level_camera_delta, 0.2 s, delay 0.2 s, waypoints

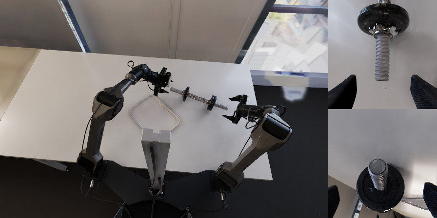R 380 868 492, -54 68 50, -40 31 -86, 99. L 42 845 618, 62 77 15, -32 42 -85, 63. Camera 948, 2 87 48, 100 -2 0

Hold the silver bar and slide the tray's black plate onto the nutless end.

R499500500500499500501 L502498502501500499501
